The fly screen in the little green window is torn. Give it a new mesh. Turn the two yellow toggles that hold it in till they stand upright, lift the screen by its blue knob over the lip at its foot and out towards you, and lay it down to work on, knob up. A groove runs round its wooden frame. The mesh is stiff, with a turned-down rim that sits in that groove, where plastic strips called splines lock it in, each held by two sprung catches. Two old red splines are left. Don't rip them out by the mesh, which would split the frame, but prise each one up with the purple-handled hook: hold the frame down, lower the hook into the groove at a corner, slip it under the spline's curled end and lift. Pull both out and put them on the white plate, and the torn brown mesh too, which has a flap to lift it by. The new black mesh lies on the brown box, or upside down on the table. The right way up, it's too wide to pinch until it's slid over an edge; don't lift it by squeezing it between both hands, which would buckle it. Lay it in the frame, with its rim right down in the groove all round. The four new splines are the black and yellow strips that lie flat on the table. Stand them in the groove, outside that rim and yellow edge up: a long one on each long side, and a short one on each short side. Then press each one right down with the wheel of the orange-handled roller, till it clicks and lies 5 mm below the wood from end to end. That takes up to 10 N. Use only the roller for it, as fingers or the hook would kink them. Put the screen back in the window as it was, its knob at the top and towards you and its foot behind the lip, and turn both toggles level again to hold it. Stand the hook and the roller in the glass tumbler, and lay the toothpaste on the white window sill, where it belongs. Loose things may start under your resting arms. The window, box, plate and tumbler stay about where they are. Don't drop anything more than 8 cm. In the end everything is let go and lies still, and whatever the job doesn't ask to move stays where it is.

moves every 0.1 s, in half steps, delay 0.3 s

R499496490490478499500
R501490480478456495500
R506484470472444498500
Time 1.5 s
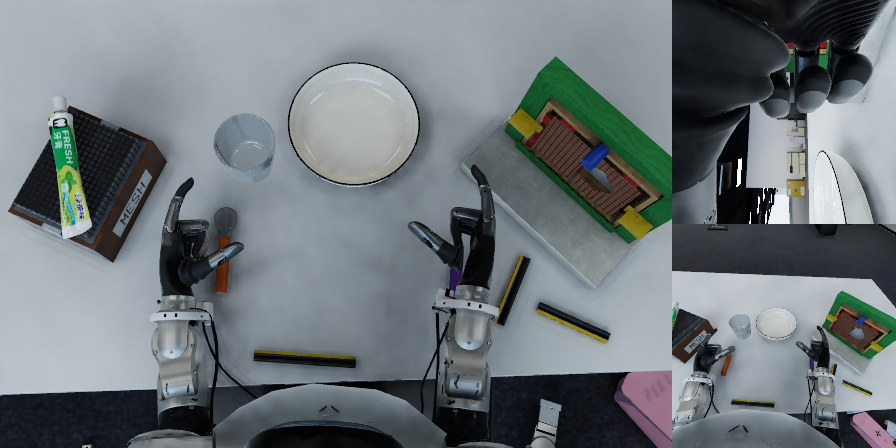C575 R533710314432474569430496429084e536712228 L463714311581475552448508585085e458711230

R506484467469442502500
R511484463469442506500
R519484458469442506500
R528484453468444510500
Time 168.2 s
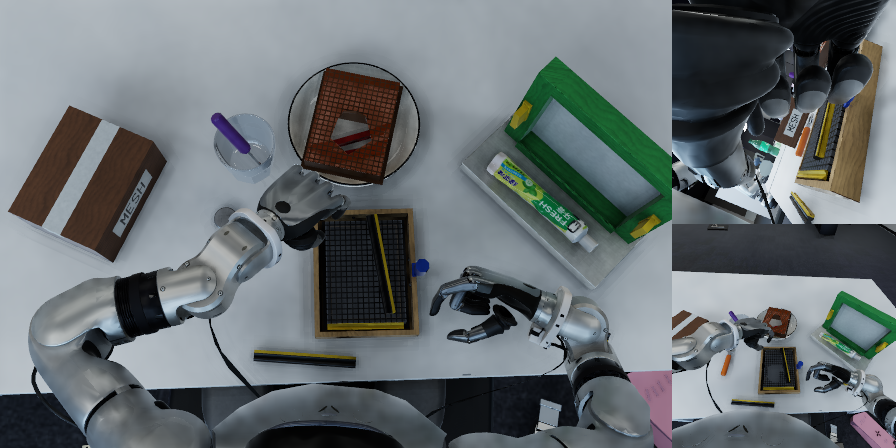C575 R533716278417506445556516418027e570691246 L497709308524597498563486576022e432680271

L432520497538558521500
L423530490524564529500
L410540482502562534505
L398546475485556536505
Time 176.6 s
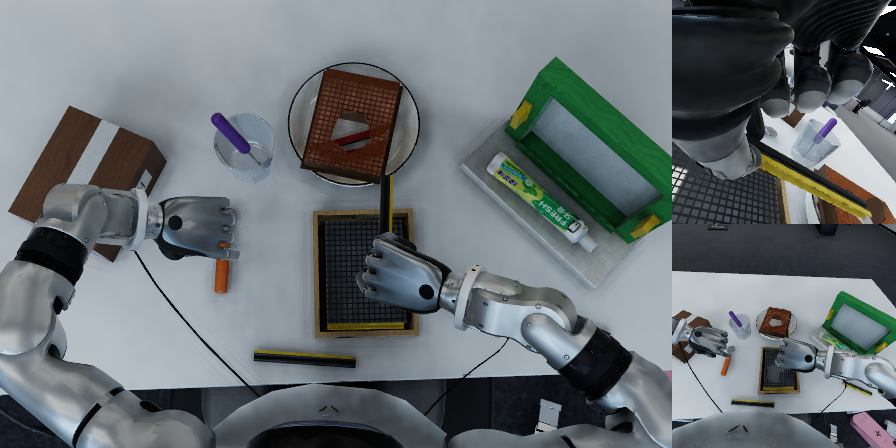C575 R514705297481593533595526481013e575679250 L461722302496600501600504500029e428668271

R505444573460566545490
R509456568458566543490
R510470560453564538490
R511478556447562536490
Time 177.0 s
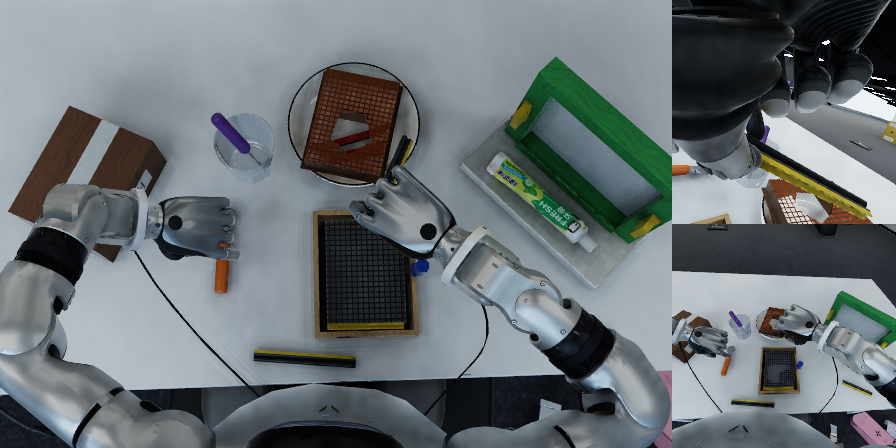C575 R512694310467592523570540441013e571684257 L461722302496600501600504500029e428668271

R510494546441558533490
R507506537438556530490
R503514527436554528490
R497516520436554528490
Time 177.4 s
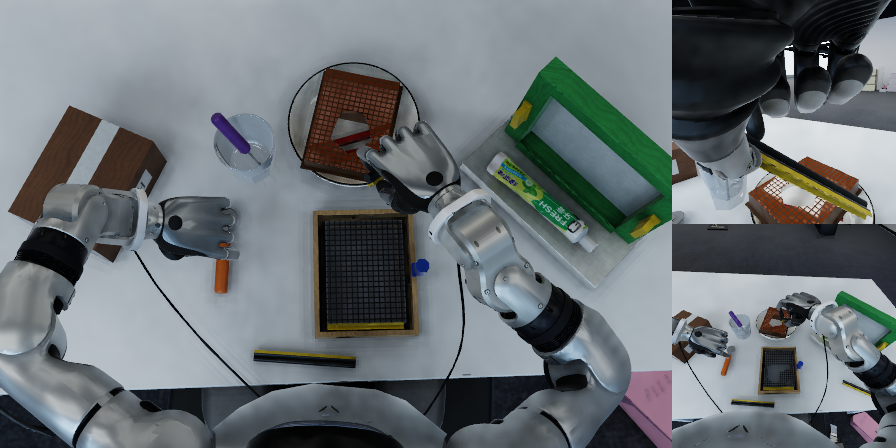C575 R512692318454589507537526411013e564686265 L461722302496600501600504500029e428668271

R493518511434550526490
R489518505430546523490
R484520496428542523490
R479524489427540523490
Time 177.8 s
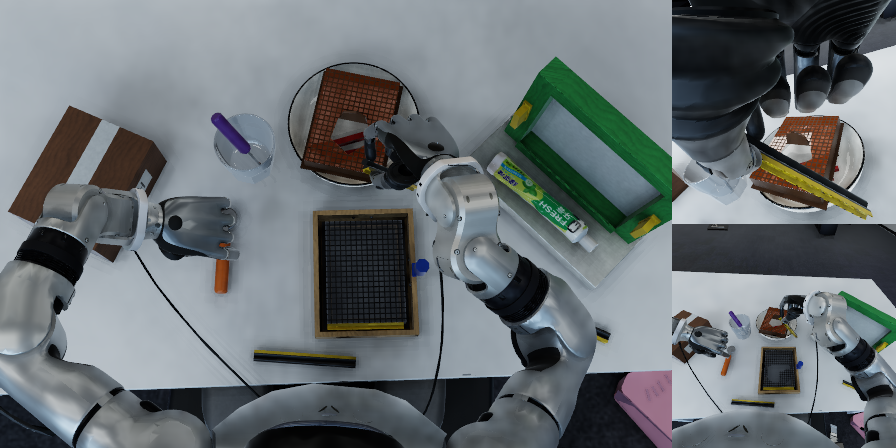C575 R511696321440579487507489401013e556685273 L461722302496600501600504500029e428668271

R472528482427538521490
R469530478427538521490
R463536473425536519490
R461542471425534519490
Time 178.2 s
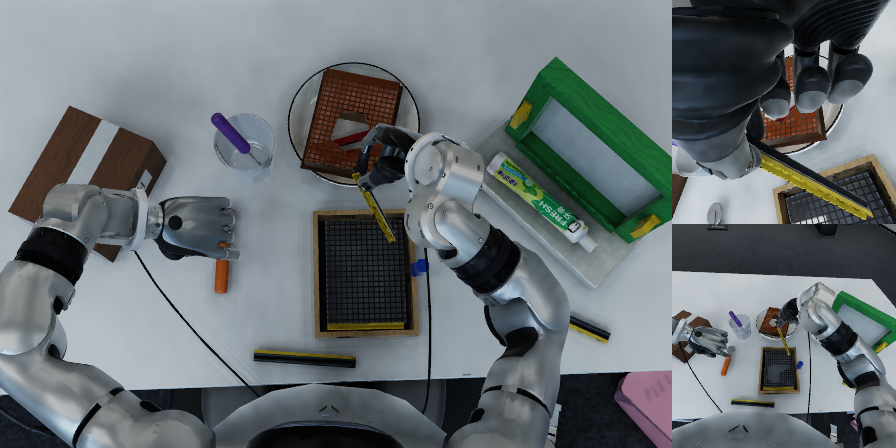C575 R507702318427560469491445417013e548682278 L461722302496600501600504500029e428668271

R459544471423532518490
R461546473423532518490
R474550485452522512490
R487554494479512505490
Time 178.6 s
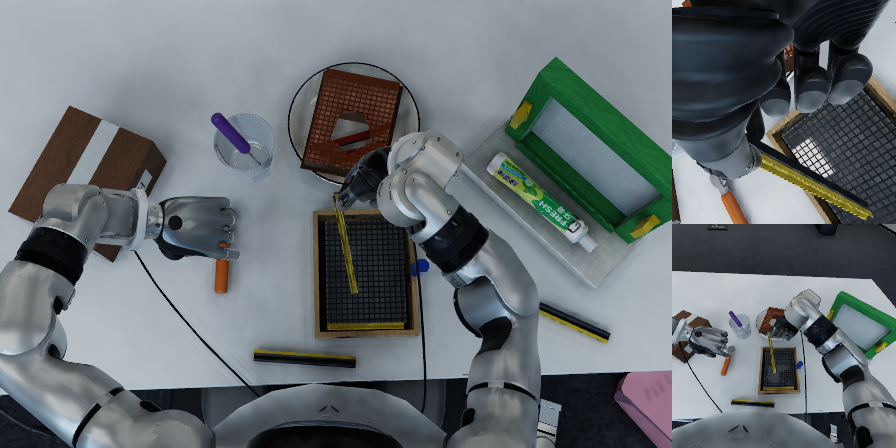C575 R501711311415535461485413454013e540682280 L461722302496600501600504500029e428668271

R494530501e492504499
R493508505e498492504
R494494503
R492492503
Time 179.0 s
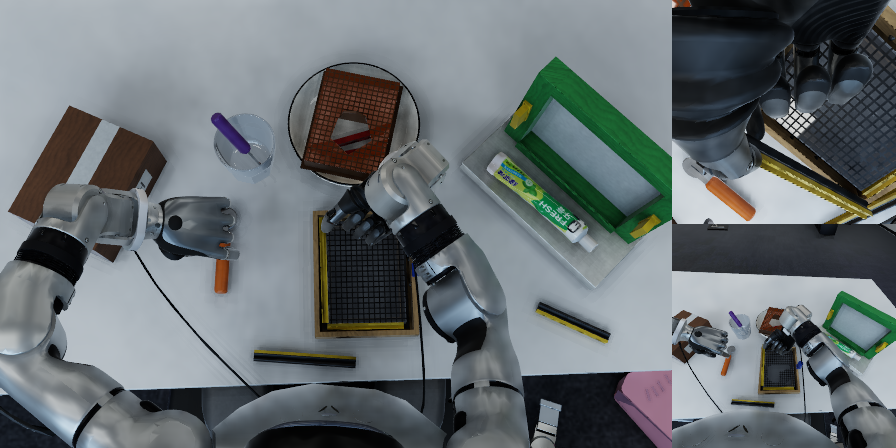C575 R498721308409522463487404476013e535684280 L461722302496600501600504500029e428668271

R493490505
R495490505
R496494503
R498496502
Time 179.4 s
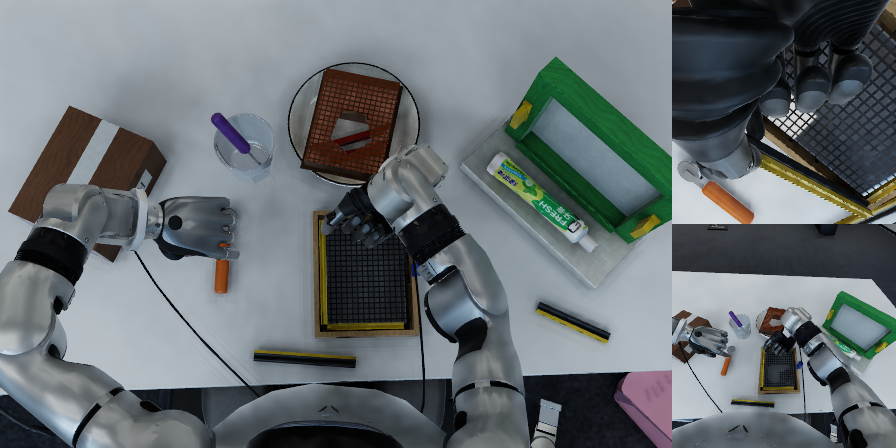C575 R497721308409521463487404476013e535684280 L461722302496600501600504500029e428668271

hold
hold
hold
hold
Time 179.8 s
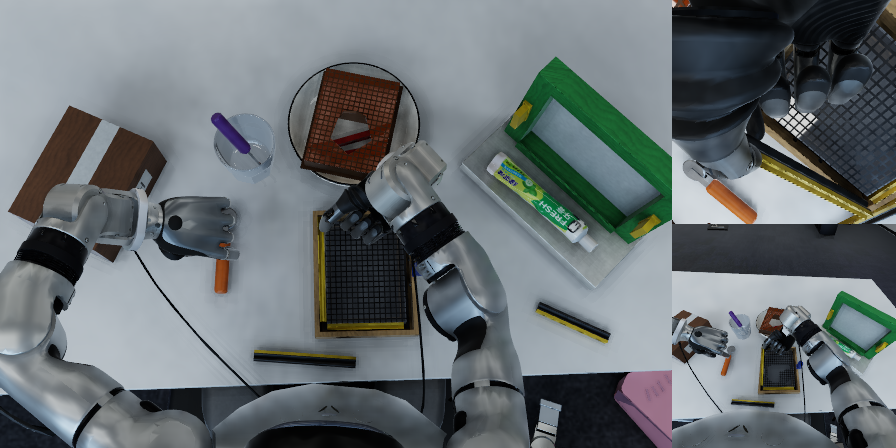C575 R497720309410522463487404475013e535684281 L461722302496600501600504500030e428668271

R498506500
R496512498
R498512498
R500516498
R502518500
R502516500
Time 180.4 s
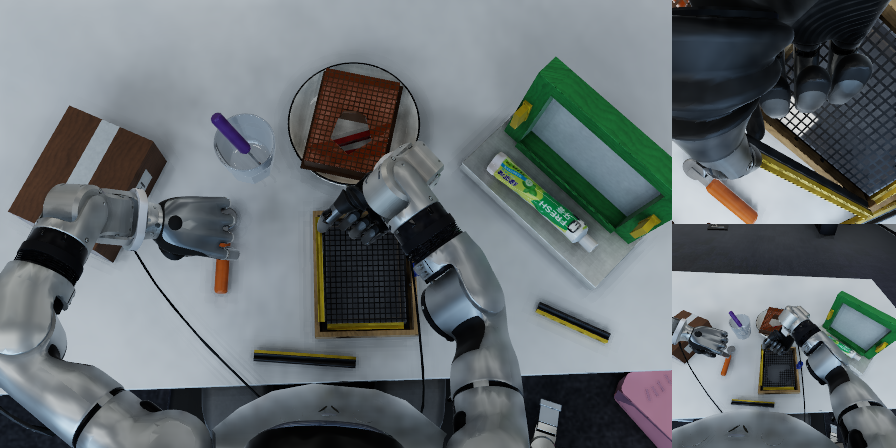C575 R496721309410522463487404474013e534684281 L461722302496600501600504500030e428668271

R502516500
R502520498
R500500500
R500500500500500500490
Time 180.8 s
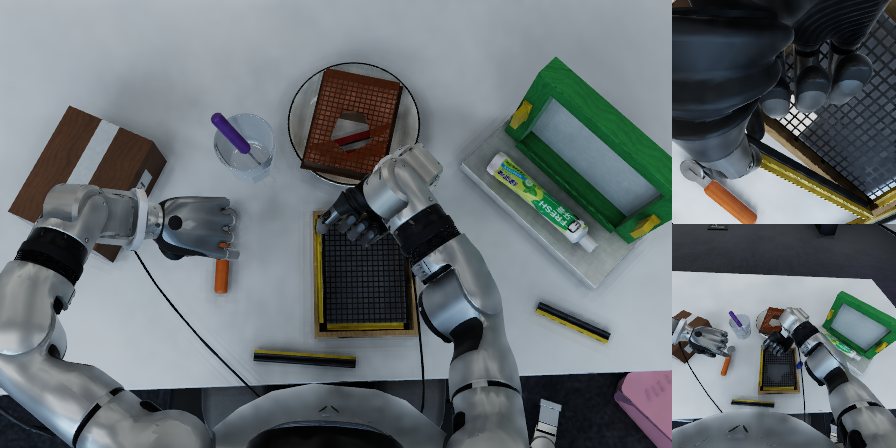C575 R496722309409521463488404475013e534684280 L461722302496600501600504500030e428668271

hold
hold
hold
R502502498
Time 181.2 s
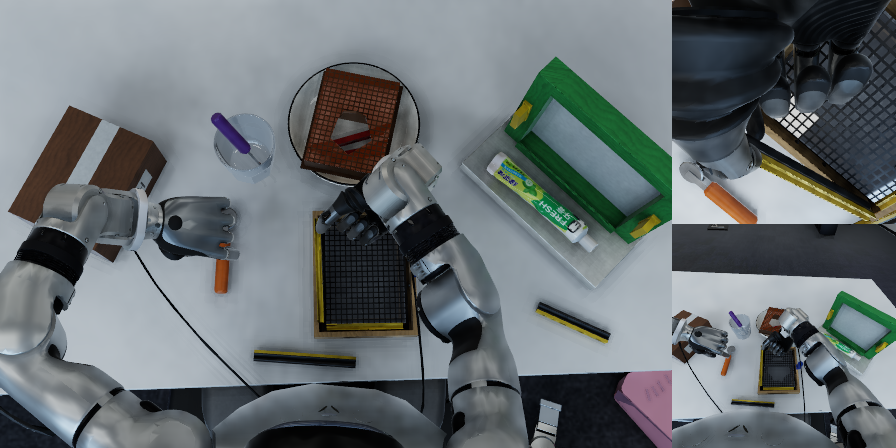C575 R496722309409521463488404475013e533685280 L461722302496600501600504500030e428668271

R504502497
R504506497
R504508497502502498490
R502514498
R500514500504504497490
R502510502504504497490
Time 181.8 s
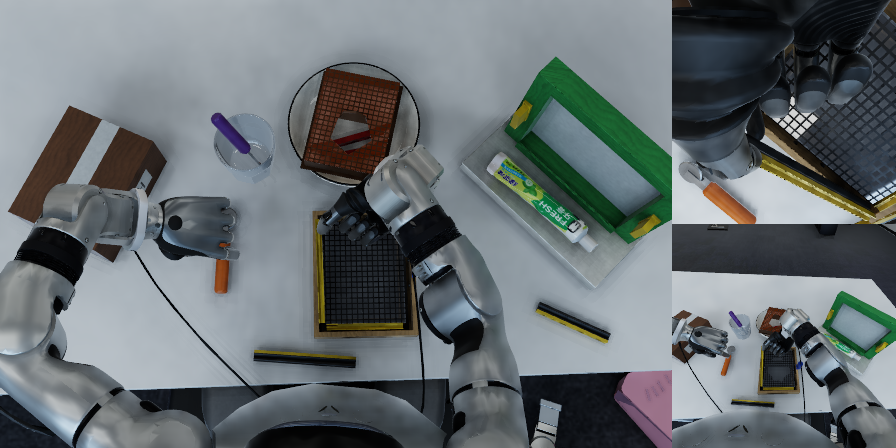C575 R496723308409521463488404474013e534685280 L461722302496600501600504500030e428668271

R502506500
R502506500
R504506501
R504506501
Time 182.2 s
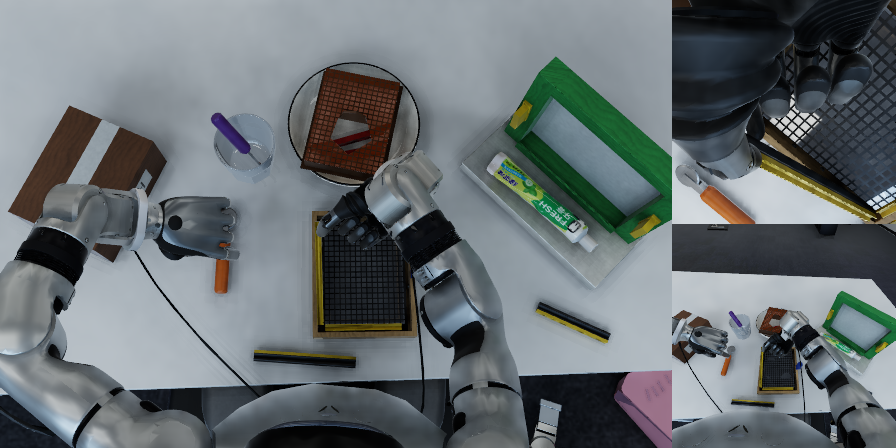C575 R496724308409522465488404473013e534687279 L461722302496600501600504500030e428668271

R504506501
hold
hold
R500500498500500500514
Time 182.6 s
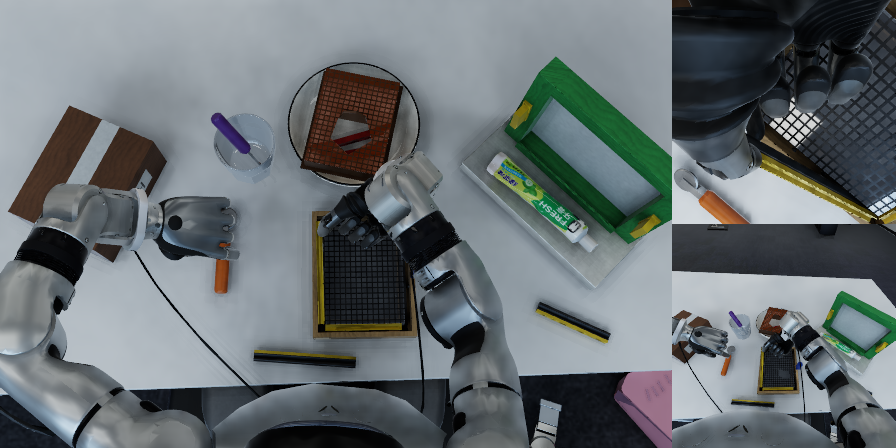C575 R497725309409523466486405472013e534687279 L461722302496600501600504500030e428668271

hold
R500498498500500500506
hold
R516494500
R530490500
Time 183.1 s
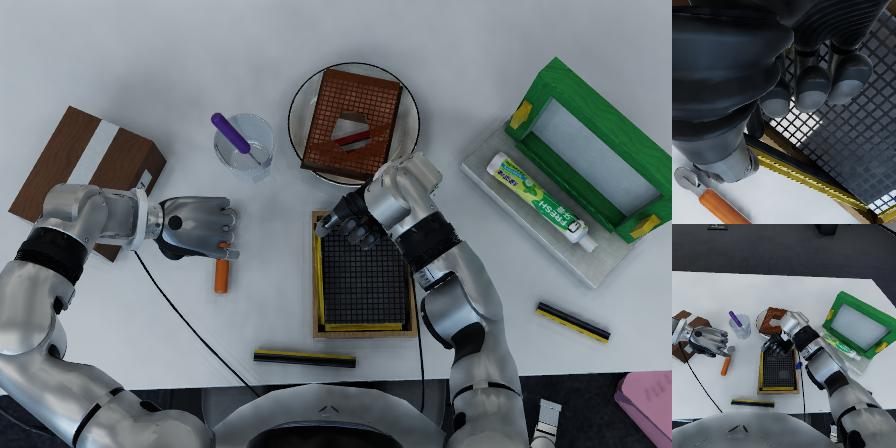C575 R496724308409523465487405472019e535687279 L461722302496600501600504500030e428668271

R526458499
R513426496
R501440496
R495470493
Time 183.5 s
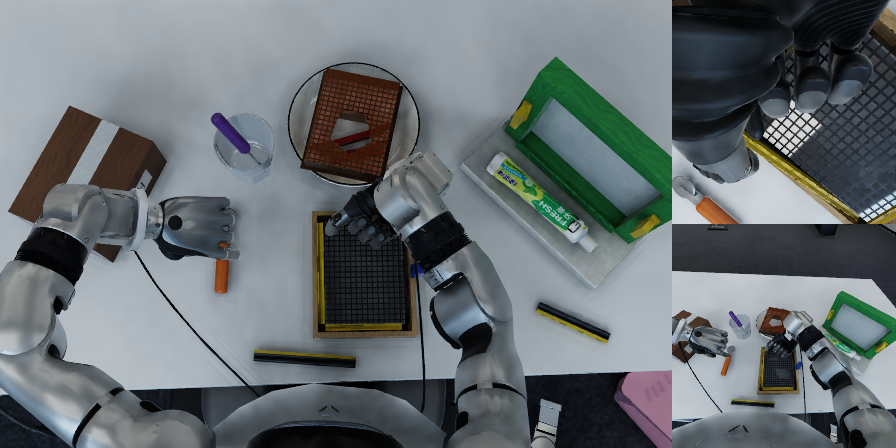C575 R501723309409525467485405472019e538686279 L461722302496600501600504500030e428668271

R493490495
R494492497
R496492499
R496492499
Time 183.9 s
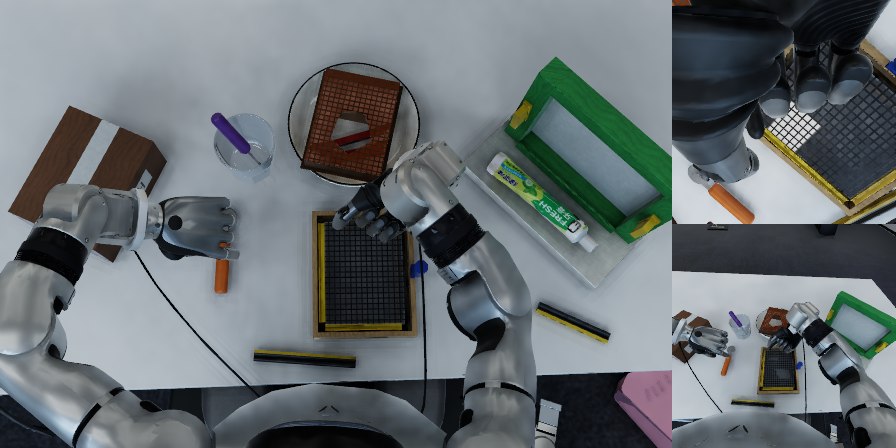C575 R502716308409525466485405471019e541683280 L461722302496600501600504500030e428668271

R498494502
R500496502
hold
hold
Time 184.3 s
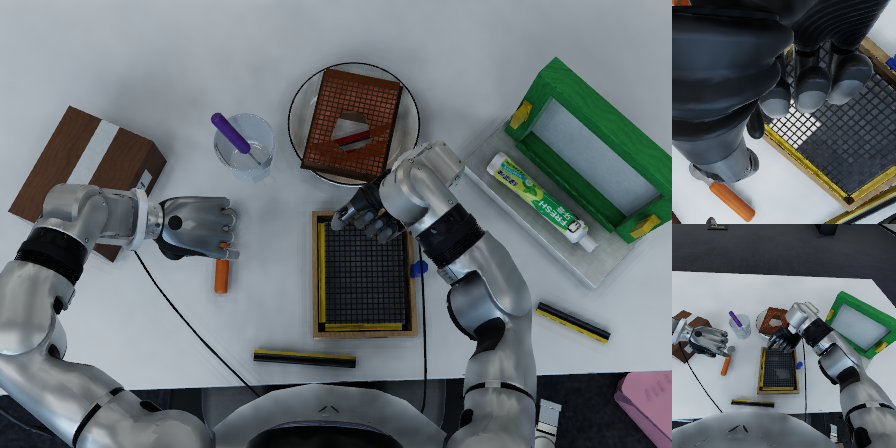C575 R501715308409524465486405472019e541683280 L461722302496600501600504500030e428668271

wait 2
R544492506520512515500
R587484513541524527500
R612482510555528523500
R606474509561528512500
R613480500559530499505
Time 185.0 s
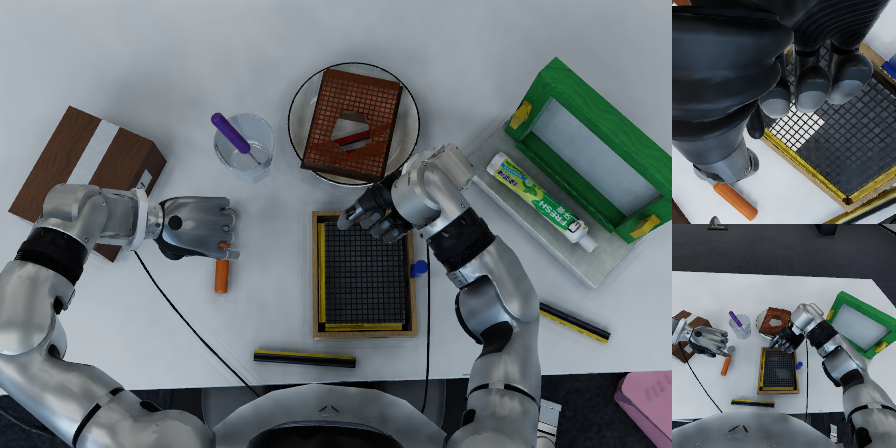C575 R509716308405519475490406467019e547687275 L461722302496600501600504500030e428668271

R622486493555532493505
R621492485551526480500
R618494479546522472500
R615500470541520465500
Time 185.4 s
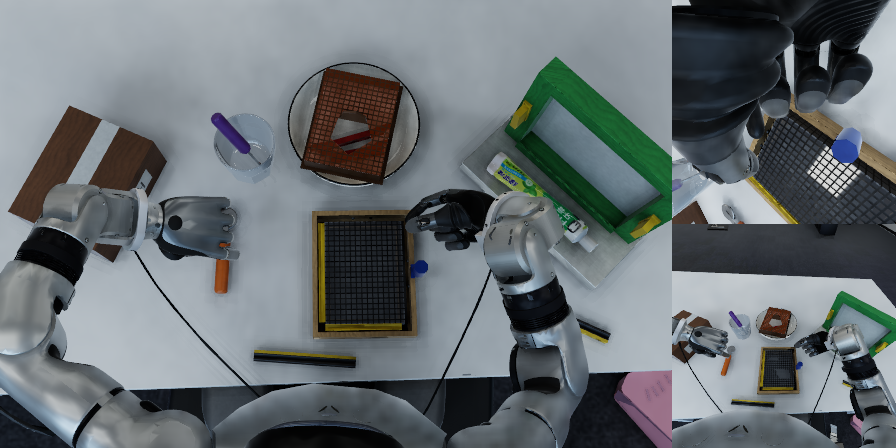C575 R529715307402519499485420442021e560696259 L461722302496600501600504500030e428668271

R618504463539520465500
R617508454538514458500
R615510450534506452500
R610514444531502446505
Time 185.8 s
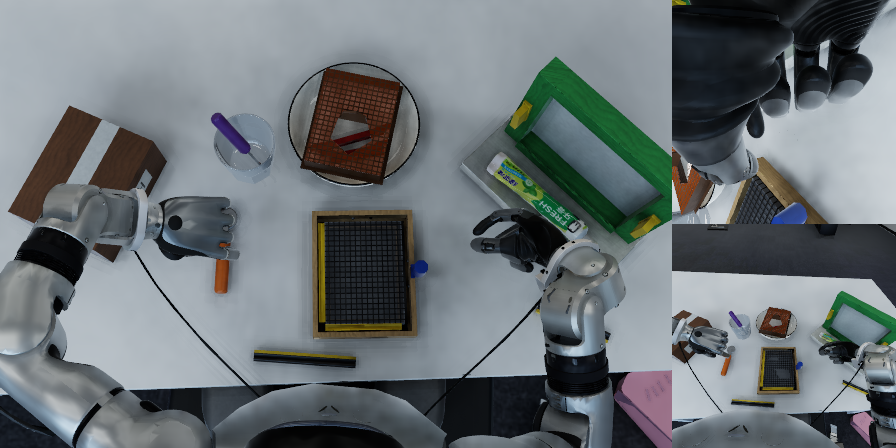C575 R549717302407533517465438429022e564699242 L461722302496600501600504500030e428668271

R607518439527500445505
R602526428523490443500
R598530424520482438500
R592538415517472434500
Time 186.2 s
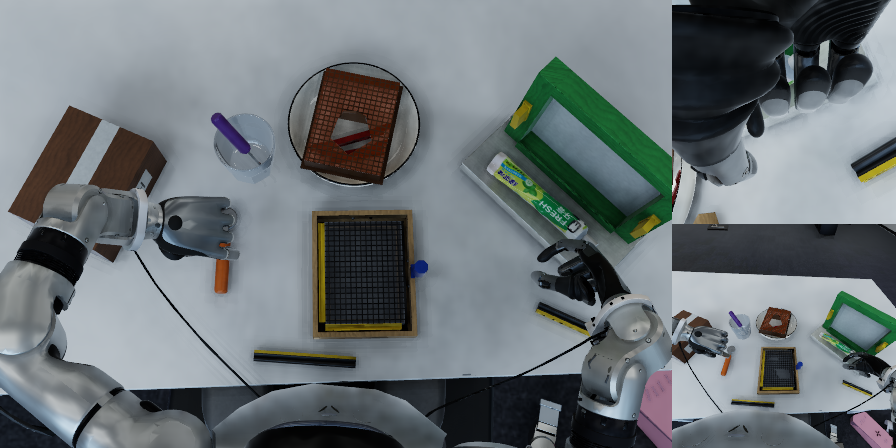C575 R569720292420553528449464422024e564699226 L461722302496600501600504500030e428668271

R586542412515466433500
R554528438508476455500
R523514465503488478500
R506502485499496494500
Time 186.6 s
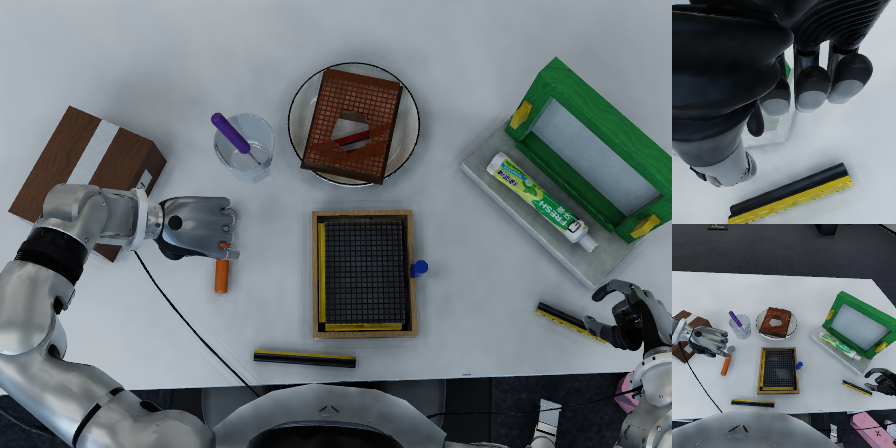C575 R585726279441576527452493413024e563696216 L461722302496600501600504500030e428668271

R504502486
R504504484
R504502486
R503500490
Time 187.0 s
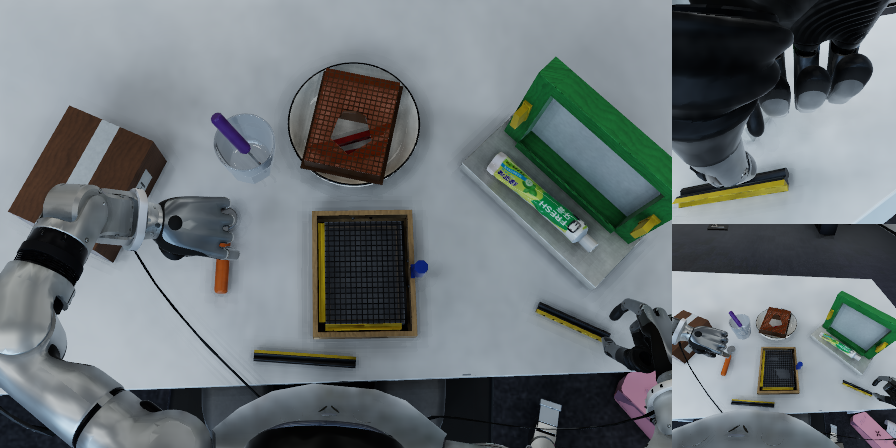C575 R588728276446580525457499410025e564694215 L461722302496600501600504500030e428668271

R502498496
hold
hold
hold
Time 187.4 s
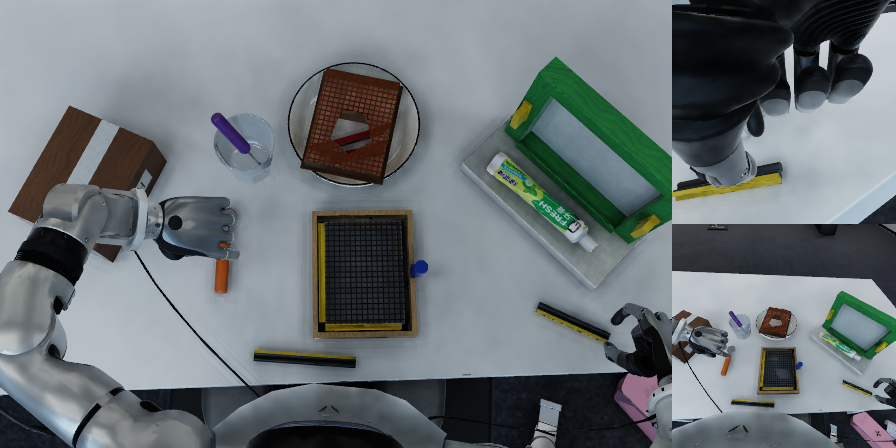C575 R588728275446581524457498410025e564694214 L461722302496600501600504500030e428668271

hold
R498514502
R496524503
R494532501
R492532501
R494526501
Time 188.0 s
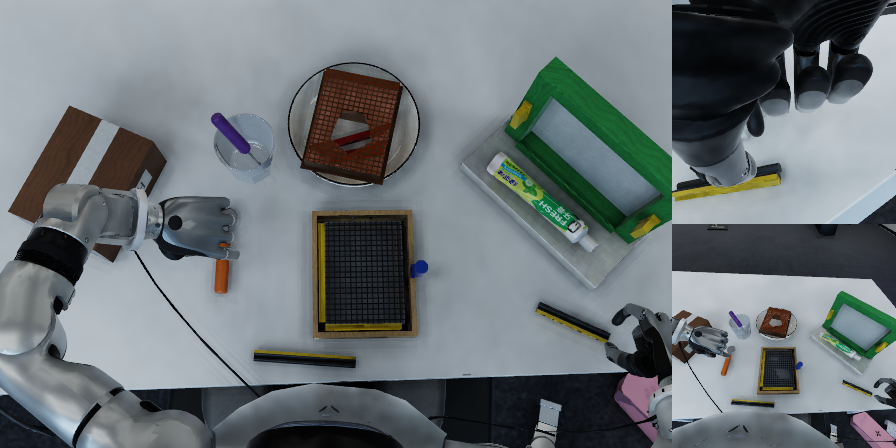C575 R588729275447581525457499410025e564694214 L461722302496600501600504500030e428668271

R494524499
R496524499
R496522499
R496518499500500500495
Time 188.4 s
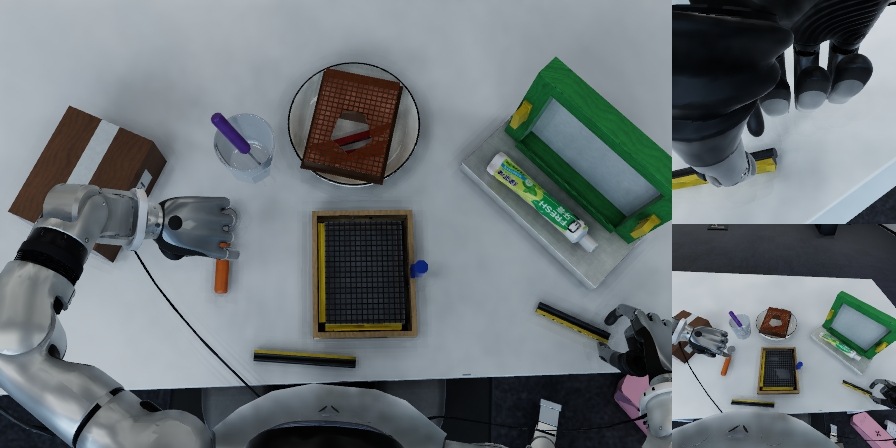C575 R588733275447581524457499410025e563695215 L461722302496600501600504500030e428668271

R496516498500500500495
R496512499498500500492
R496510499498500500493
R496508499498500502491
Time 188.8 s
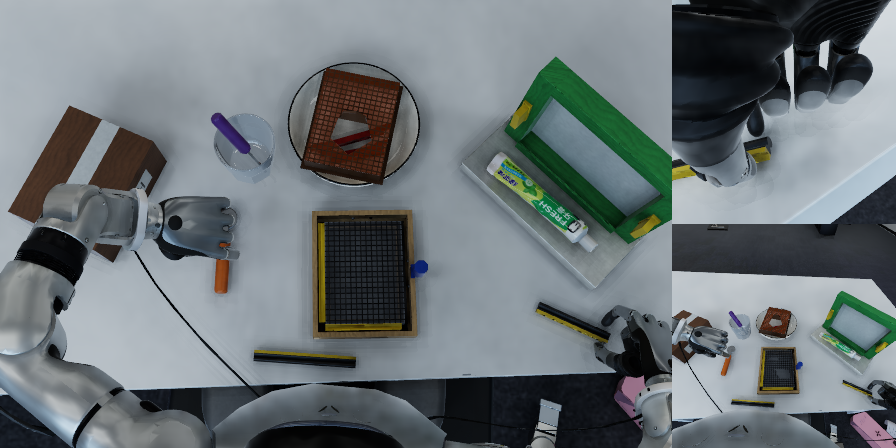C575 R587735275447581525456499410024e563696216 L461722302496600501600504500030e428668271

R498506500498500502494
R498506500
R498506500
R498506500
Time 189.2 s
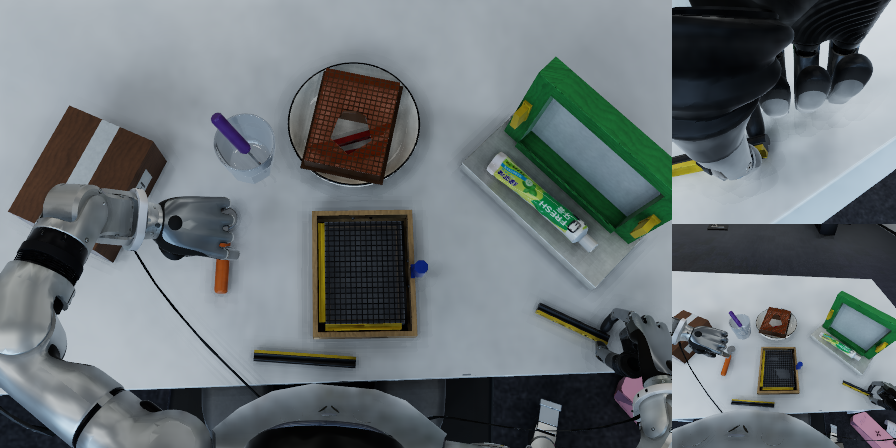C575 R587736275447581525456499410014e563696216 L461722302496600501600504500030e428668271

R498506498498500500490
R498506498498500500490
R498504500500500500490
R498504500
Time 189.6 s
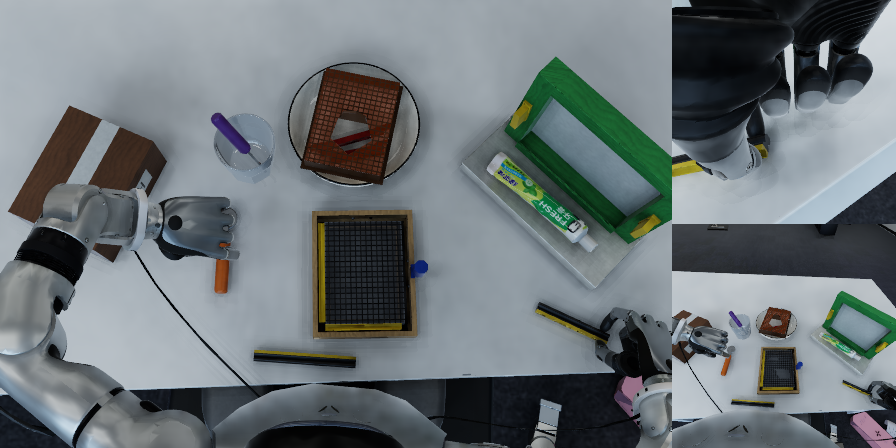C575 R587736275447581525456499410013e563696216 L461722302496600501600504500030e428668271

R498504500
R498504500
R498504500
R498504500
R498504500
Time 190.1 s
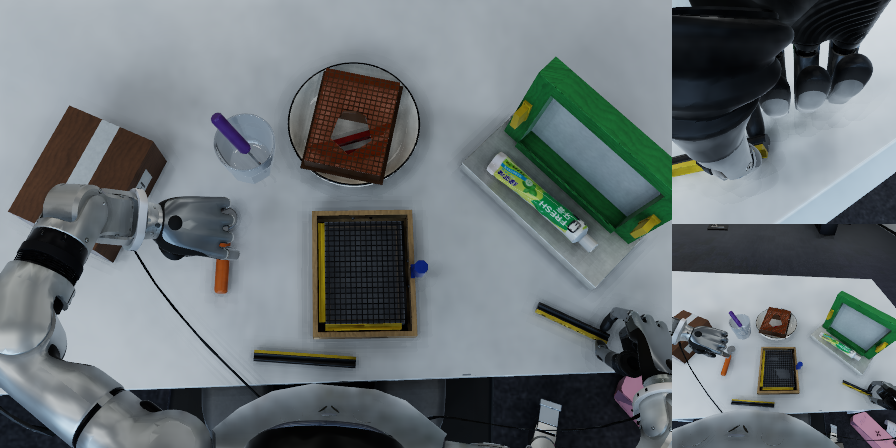C575 R587736275447581525456499410013e563695215 L461722302496600501600504500030e428668271

R498504500
R498468500
R496434499
R487410506502496502490
R480406518506494501490
R447426536509474505490
R419444548513456510490
R398460556513444512490
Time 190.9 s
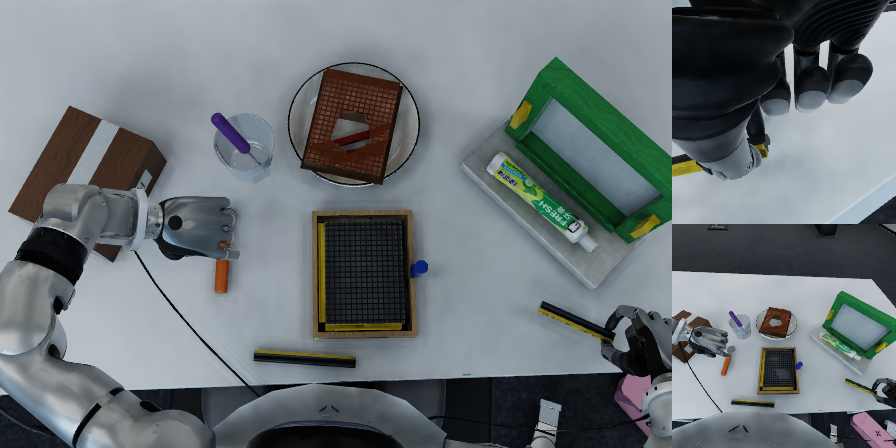C575 R585724276446581522459498409013e564694214 L461722302496600501600504500030e428668271

R384468556513440512490
R379472551513436508490
R377474545516432504490
R374478538519428496490
